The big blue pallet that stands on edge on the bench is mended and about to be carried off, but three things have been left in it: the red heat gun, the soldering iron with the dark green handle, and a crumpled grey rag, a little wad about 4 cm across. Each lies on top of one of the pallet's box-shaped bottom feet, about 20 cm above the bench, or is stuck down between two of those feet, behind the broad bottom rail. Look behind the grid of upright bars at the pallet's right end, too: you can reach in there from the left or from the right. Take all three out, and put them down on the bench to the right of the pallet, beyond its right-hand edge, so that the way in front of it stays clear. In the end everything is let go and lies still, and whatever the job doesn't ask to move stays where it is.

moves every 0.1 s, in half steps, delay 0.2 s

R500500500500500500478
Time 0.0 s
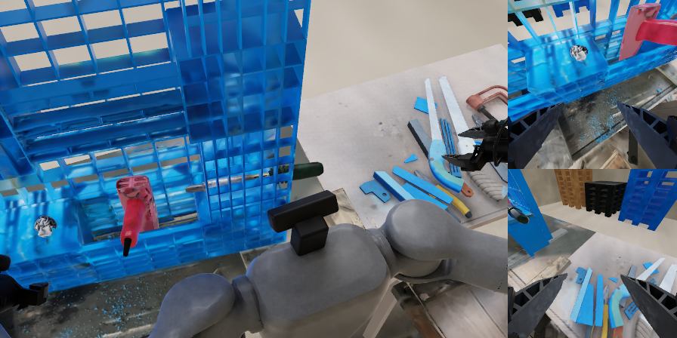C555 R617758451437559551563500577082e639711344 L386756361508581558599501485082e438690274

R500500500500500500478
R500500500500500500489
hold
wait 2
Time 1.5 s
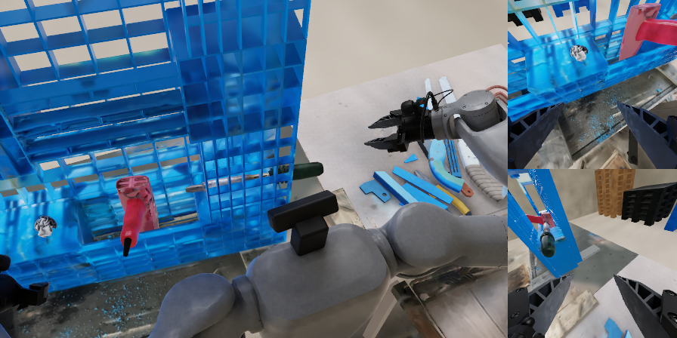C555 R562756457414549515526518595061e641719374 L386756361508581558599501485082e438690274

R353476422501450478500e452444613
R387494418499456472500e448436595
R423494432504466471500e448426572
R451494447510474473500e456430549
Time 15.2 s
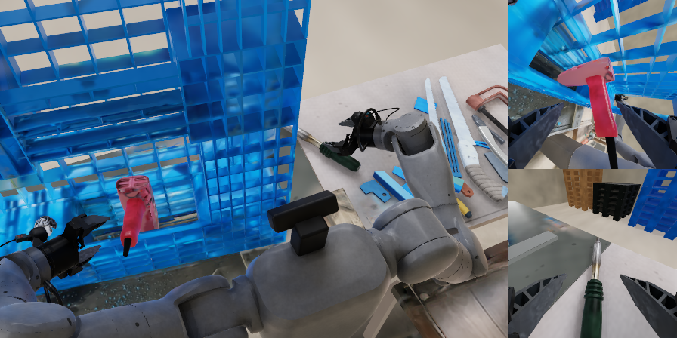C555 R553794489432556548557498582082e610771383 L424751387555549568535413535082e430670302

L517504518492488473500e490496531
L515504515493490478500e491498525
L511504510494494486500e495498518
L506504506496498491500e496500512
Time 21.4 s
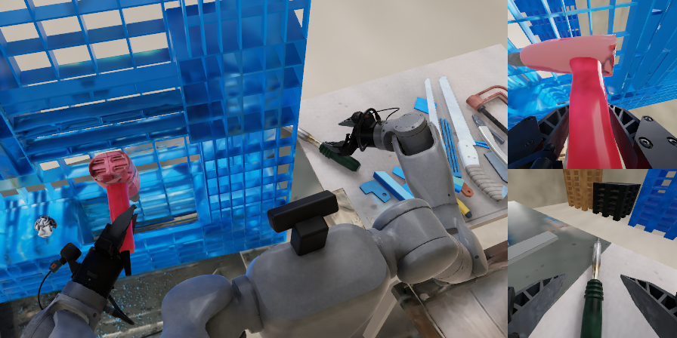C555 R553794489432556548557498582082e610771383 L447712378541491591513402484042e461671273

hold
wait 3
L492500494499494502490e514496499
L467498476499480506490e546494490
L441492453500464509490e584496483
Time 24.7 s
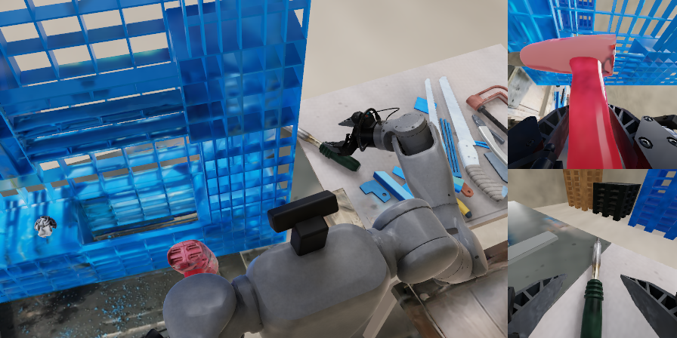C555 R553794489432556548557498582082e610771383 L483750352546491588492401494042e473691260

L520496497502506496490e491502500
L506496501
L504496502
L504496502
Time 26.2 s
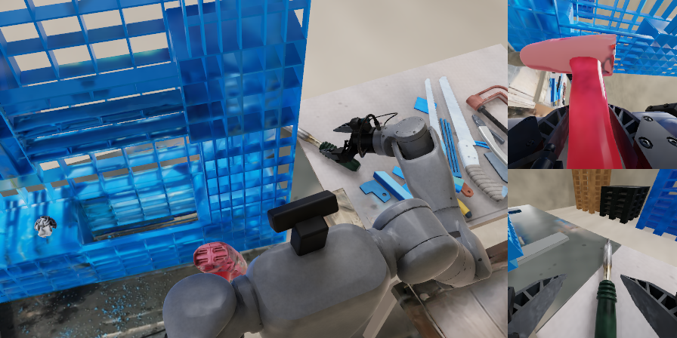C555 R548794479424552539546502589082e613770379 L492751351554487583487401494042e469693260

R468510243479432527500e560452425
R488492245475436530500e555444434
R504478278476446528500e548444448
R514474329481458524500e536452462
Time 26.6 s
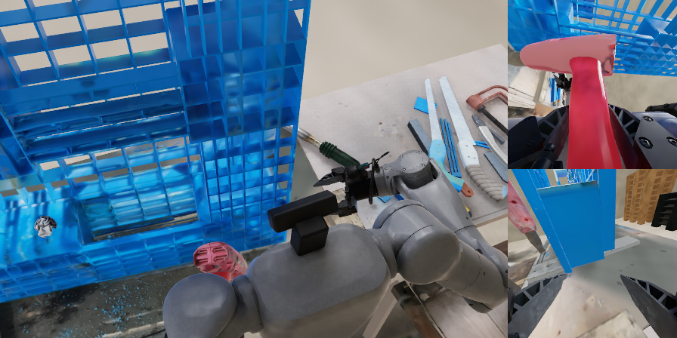C555 R538795431407535491497518598082e623763366 L492751351554487583487401494042e469693260

R514482397488476514500e522468480
R508496459495490504500e509486491
R503500490
hold
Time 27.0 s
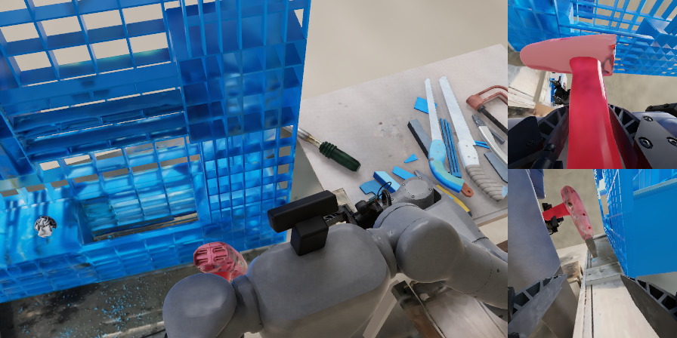C555 R539791402408518465470526592082e629755358 L492751351554487583487401494042e469693260

hold
hold
R489504494504500502500e497504496
R463508480510502512500e487516486
R422506463515504526500e471534473
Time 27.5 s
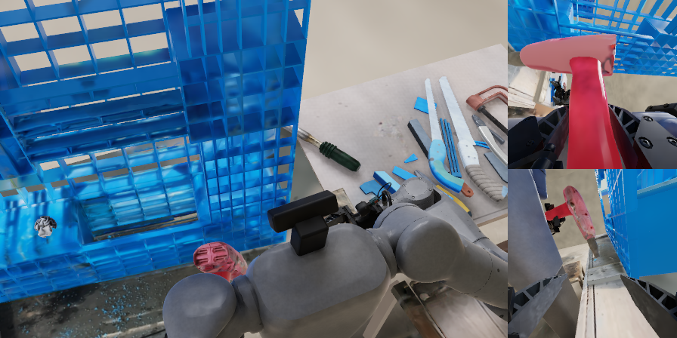C555 R539791401408518464469526592082e629755358 L492751351554487583487401494042e469693260

R389492448521506538500e455550465
R365462440524508549500e442556460
R357428436524510558500e432556462
R366400436521510563500e428552464
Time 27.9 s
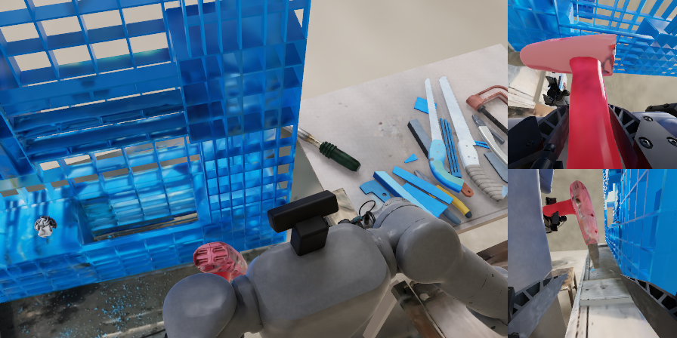C555 R522791393405504469469506595082e623762353 L492751351554487583487401494042e469693260

R390388442517510561500e432544471
R421396456514508550500e443534479
R455428474508506532500e464520488
R482468491502502513500e485508494
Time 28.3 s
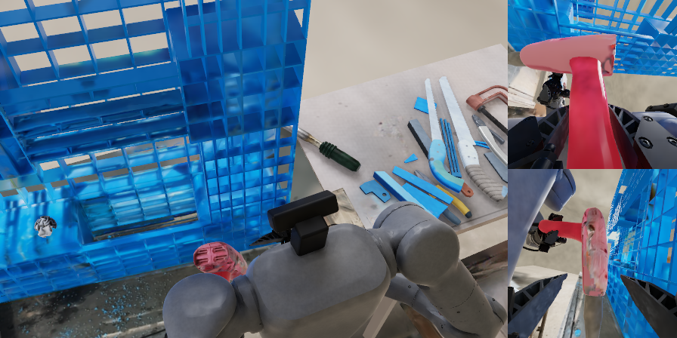C555 R499775382408472473478482596082e611771347 L492751351554487583487401494042e469693260

R496490498
R499496502
hold
hold
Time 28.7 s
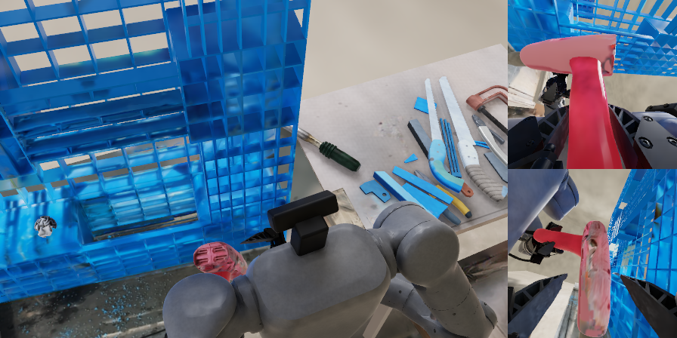C555 R494766378412461474482476595082e606773345 L492751351554487583487401494042e469693260

hold
R480492494e487506491
R441474480500504500500e460516477
R414452475502508501500e441520466
R430448483503508504500e447516472
R469468495503504504500e473508486
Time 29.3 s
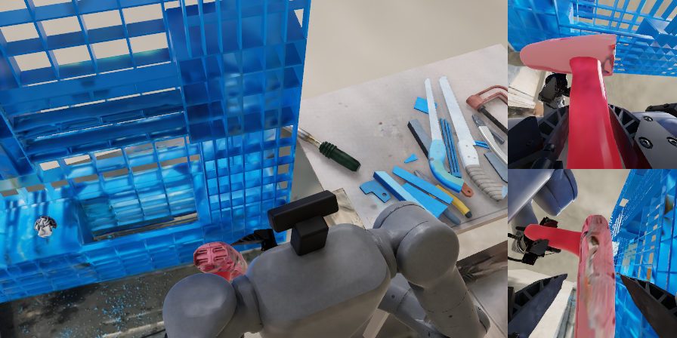C555 R486764376411463475483475595082e603775343 L492751351554487583487401494042e469693260

R494490499
hold
hold
hold
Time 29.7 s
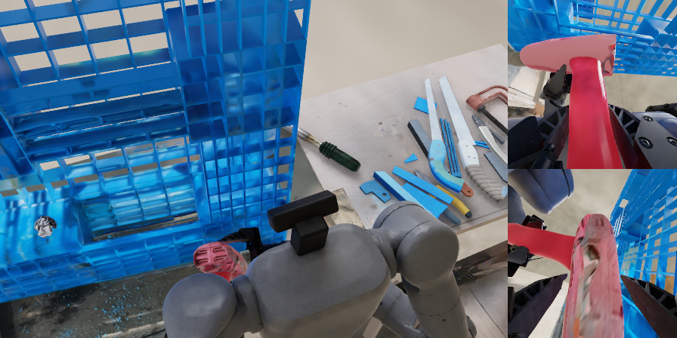C555 R480759374411462477486474596082e597777340 L492751351554487583487401494042e469693260

R499502502500500500460
R500500500500500500460
R500500500500500500460
R499500502498502499460
R499500502498502499460
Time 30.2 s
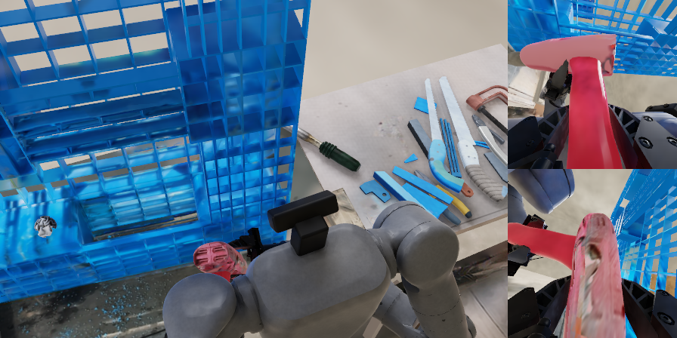C555 R480759374411462476486474595051e597777340 L492751351554487583487401494042e469693260

R499500502499500502460
hold
hold
hold
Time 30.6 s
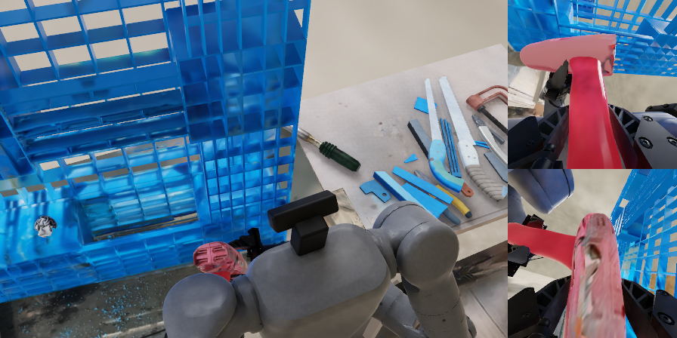C555 R480759374411462476486474596051e596777340 L492751351554487583487401494042e469693260

hold
L501500498500500500540
L501500498500500500540
L501504498497500501533
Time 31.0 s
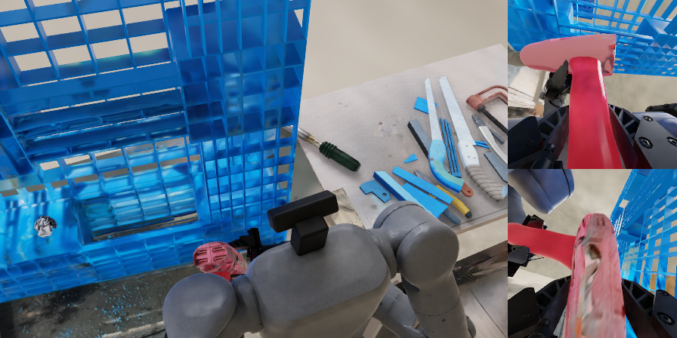C555 R480759374411462476486474596051e596777340 L492750351554487583487401493045e469693260

R501494498 L498506499497500501513
R501494498 L498504499
R501494498
hold
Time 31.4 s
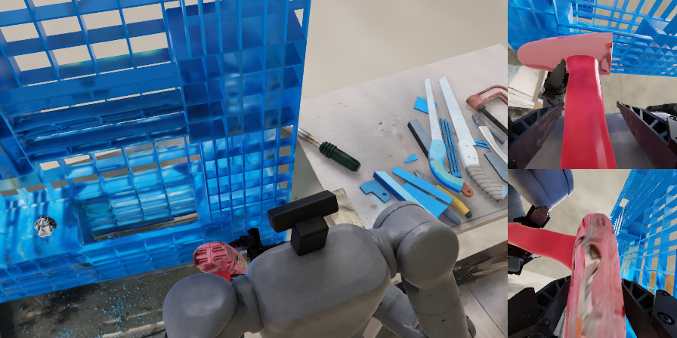C555 R480759374410462477486474596050e596777340 L492750351554487583486401493082e469692260

hold
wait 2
R506498510498504499490e502496492
R525496534496516503490e507486474
R553496567493530505490e511474454
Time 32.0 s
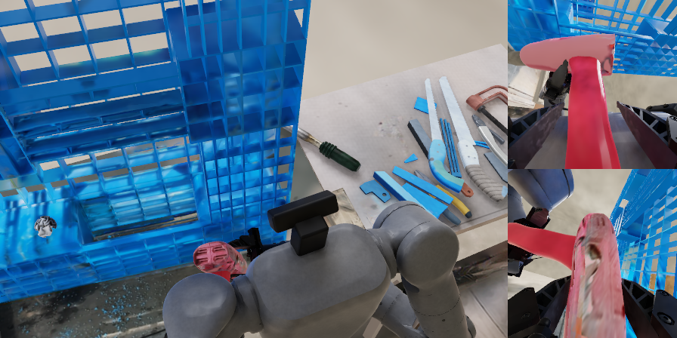C555 R480759374411462477486474596050e597776339 L491750351554487583487401494082e469693260

R583500587493542505490e514460435
R611506595494550503490e517446421
R634510589496554498490e519432417
R649512574499556493490e519422417
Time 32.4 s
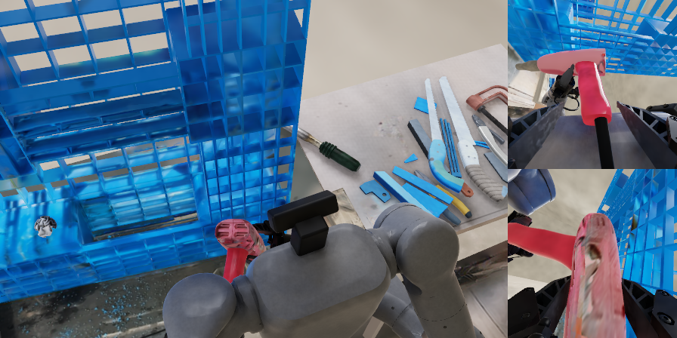C555 R493757389410457500510477597050e599770330 L491750351554487583487401494082e469693260

R653508554502552488490e516414423
R641504534505544482490e512416434
R619500520506534480490e507424447
R590496509507524483490e505440464
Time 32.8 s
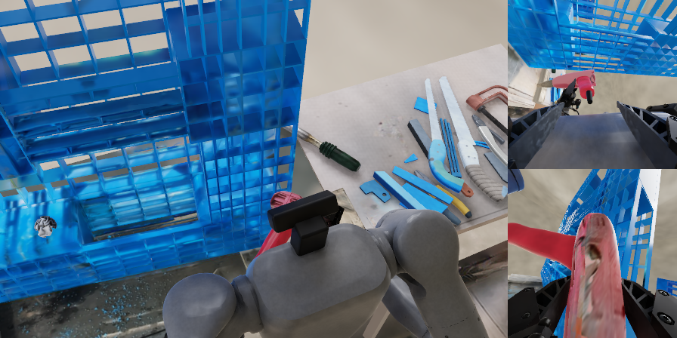C555 R523758403414461533545474586050e602756315 L491750351554487583487401494082e469693260

R554496501504514488490e502462479
R521500500500506496490e500482491
R504500500
hold
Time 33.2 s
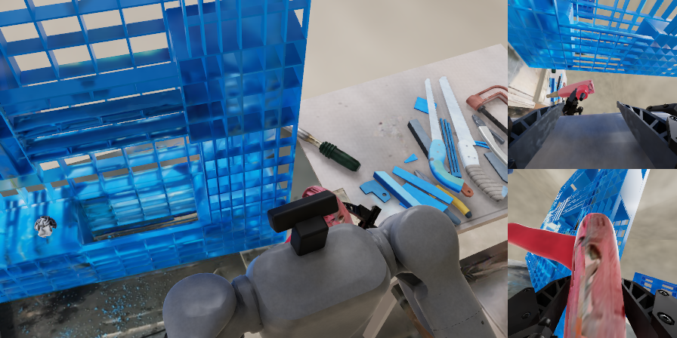C555 R539757405417467545555467577050e603745308 L491750351554487583487401494082e469692260

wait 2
R508506506496500498490e510496503
R530516520486502493490e528486510
R558530540473502486490e553468519
R579536556464504479490e574454532
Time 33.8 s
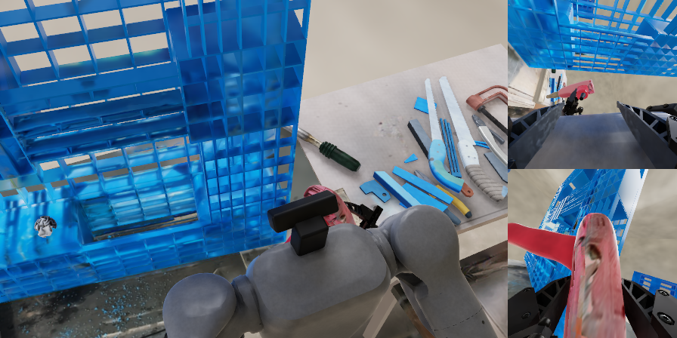C555 R541757406417469546555468577050e605743308 L491750351554487583487401494082e469692260

R588536569459504474490e587442546
R586528577456502472490e593434560
R575518585458502473490e591430575
R556506586461500475490e581430586
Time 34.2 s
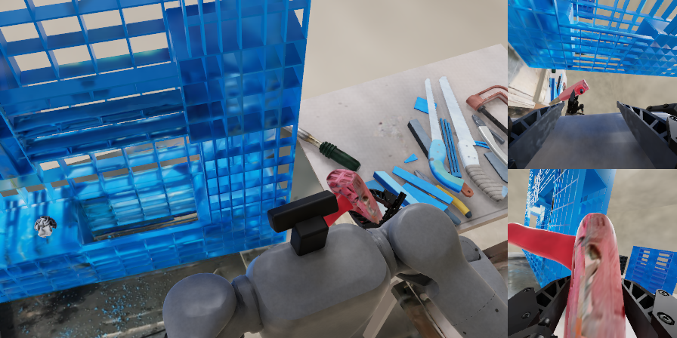C555 R557764420417494556556484581050e619734315 L491750351554487583487401494082e469692260

R532498580462498478490e569436591
R509492568469496481490e554444590
R493490553476494485490e541454581
R485492537481494490490e528468567
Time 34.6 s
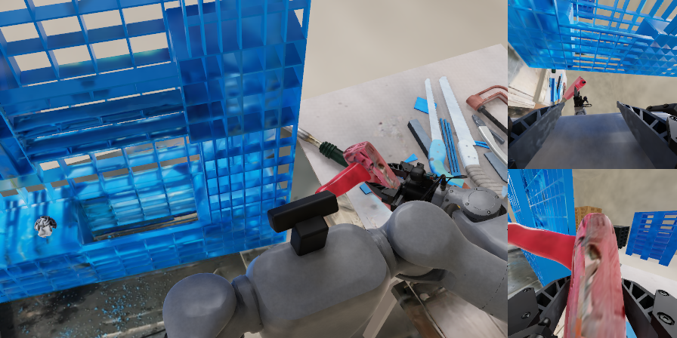C555 R568765437421524556558500582050e634721331 L491750351554487583487401494082e469692260

R486494522489494494490e516482542
R494498511497496496490e508494520
R500500504
hold
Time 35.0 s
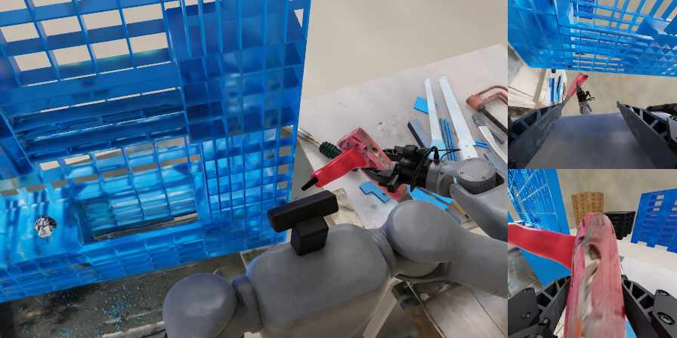C555 R566763444421534550555507583050e639715342 L491750351554487583487401494082e469692260

hold
hold
hold
hold
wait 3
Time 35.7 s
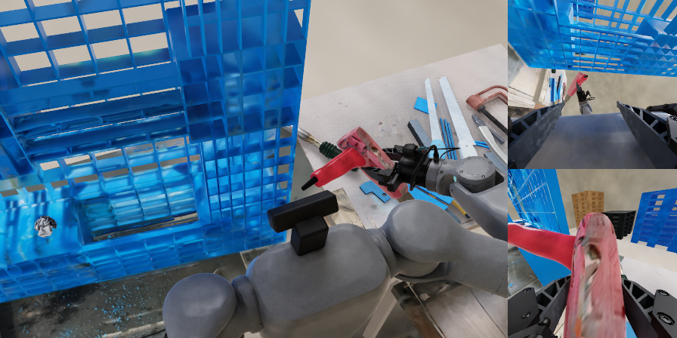C555 R566763444421535550555506583050e639715343 L491750351554487583487401494082e469692260

R504504505498500499490e502500505
R513514518496502495490e506498519
R526528541493506492490e510496537
R538542561490510488490e514494559
R545554578490512485490e513494577
R546562592489512483490e511494594
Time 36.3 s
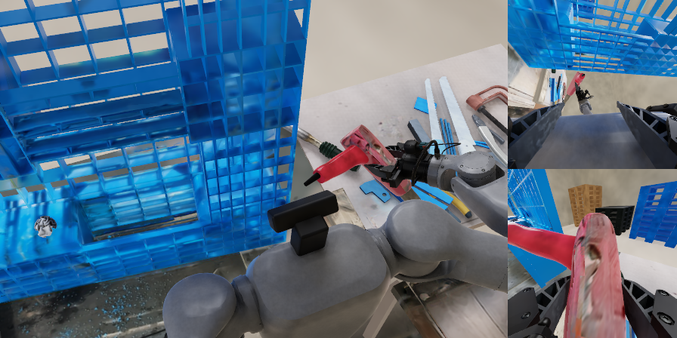C555 R571768450424540551558507581050e640715348 L491750351554487583487401494082e469692260

R548568607486512479490e506496609
R547568617487514477490e496500618
R539566627490516477490e485504626
R528564630493516476490e473508628
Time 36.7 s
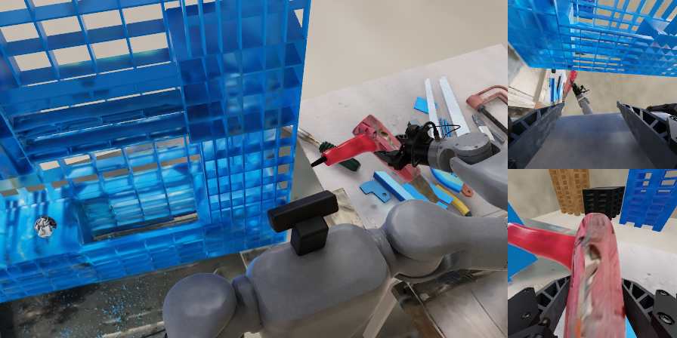C555 R582781470436555554567505574050e642714367 L491750351554487583487401494082e469692260

R514562632493514476490e461514629
R501558630494514477490e447520626
R487554622495514479490e438524617
R475548611497514480490e430524608
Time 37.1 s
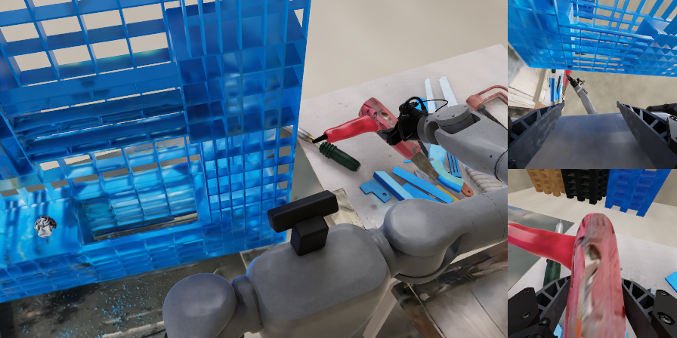C555 R589794497455568558577497564050e636715392 L491750351554487583487401494082e469692260

R464536606499512481490e424526596
R457532590499510484490e423528581
R456530574499510488490e427526565
R458526557498510490490e432524552
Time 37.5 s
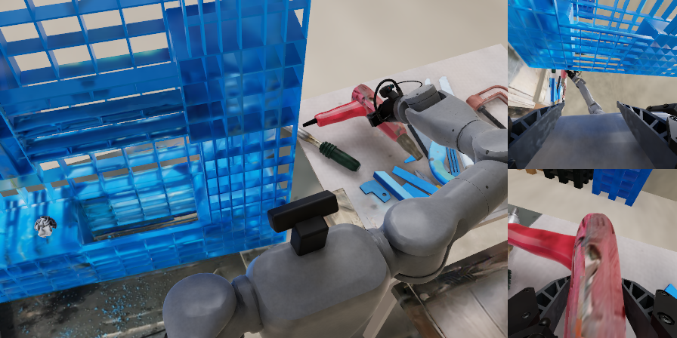C555 R586803519472575560582487555050e622720412 L491750351554487583487401494082e469692260

R463520544500508491490e444520538
R471514530501506494490e456514527
R483508518e474508515
R498502508e490504506
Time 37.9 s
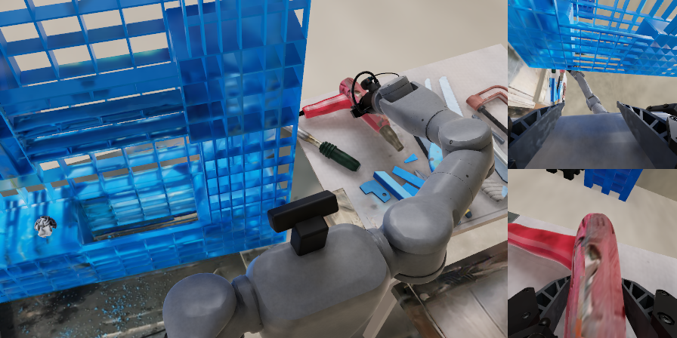C555 R579808530481577561585482550050e610725422 L491750351554487583487401494082e469692260

R505500503
R505498503
R505498503
R505498503
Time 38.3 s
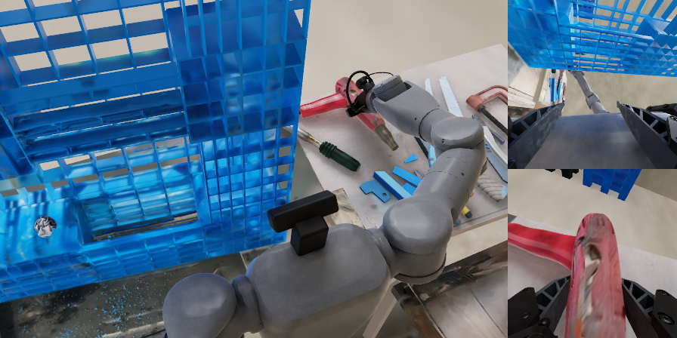C555 R577809531482577561585481549050e607726424 L491750351554487583487401494082e469692260

R505498503
R504498502
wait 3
R502502501 L500500500500500500474
R502506501 L500500500500500500474
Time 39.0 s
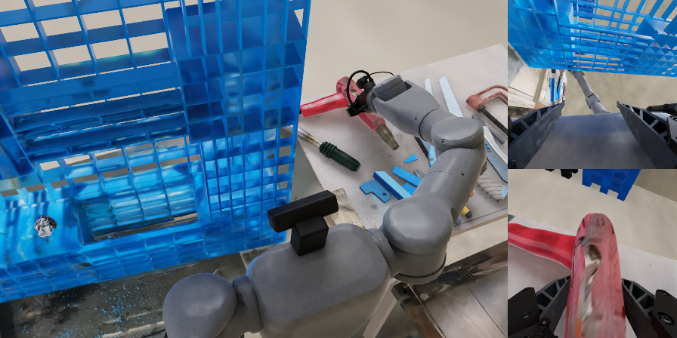C555 R577809531482577561585481549050e607726424 L491750351554487583487401494082e469692260

R500508500 L500500500500500500487
R496508500
R496508500
R496510498
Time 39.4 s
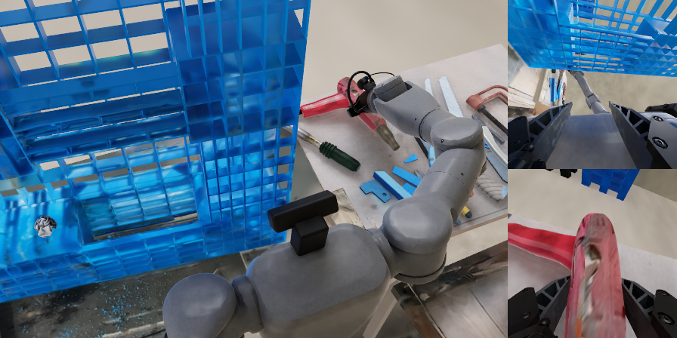C555 R578810531483577561585480549050e607726424 L491750351554487583487401494057e469692260

R496510498
R496510498 Le487498502
R496510498 Le486498504
R496512498
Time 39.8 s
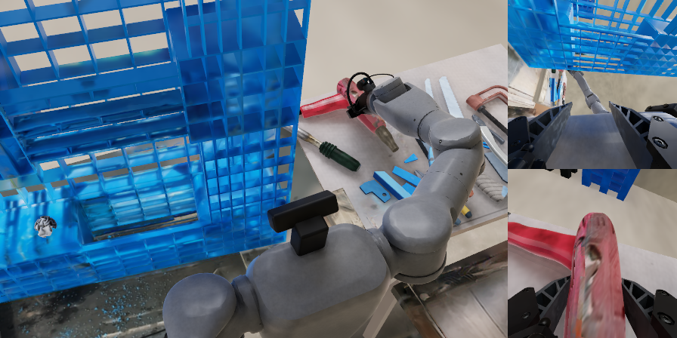C555 R578811531483577561585480549050e607727424 L491750351554487583487401494057e469692260

R498512499
R498512499
R496512498
R497512496
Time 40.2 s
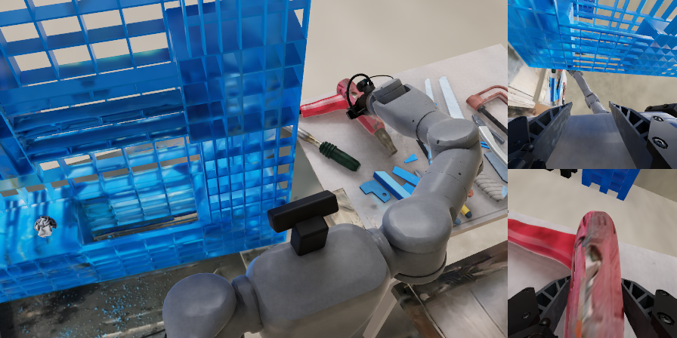C555 R578813532483577561585480549050e606728424 L491750351554487583486401494057e468692260

R497512496
R497514496
R498514495
R500500500500500500490
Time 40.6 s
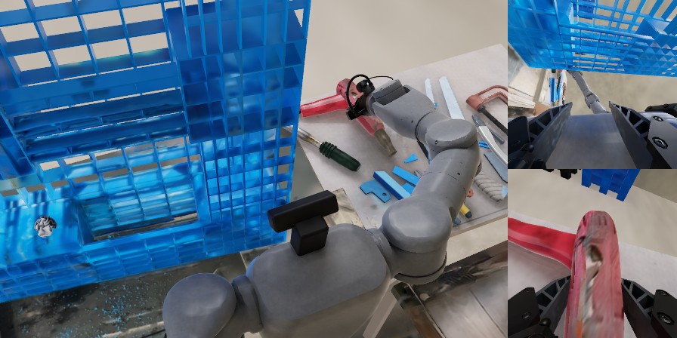C555 R578813532482576562585480548050e605728424 L491750351554487583487401494057e467692261

hold
hold
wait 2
R502500501500500500534
R502500501500500500534
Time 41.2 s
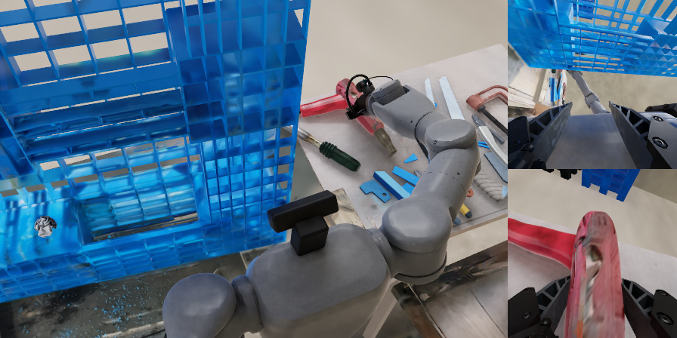C555 R578813532482576562585480548050e605728425 L491750351554487583487401494057e467692261

R501502498500500500527
R500504496498500499507
R504480488
R505456482
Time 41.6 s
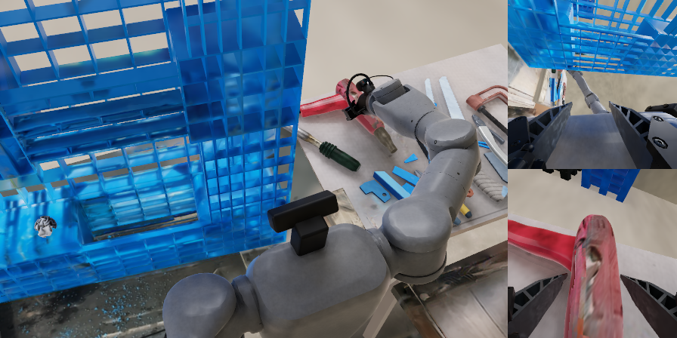C555 R578813533482576562585480548082e606728424 L491750351554487583487401494057e467692261

R510422476
R513402471
R513410475
R512428481
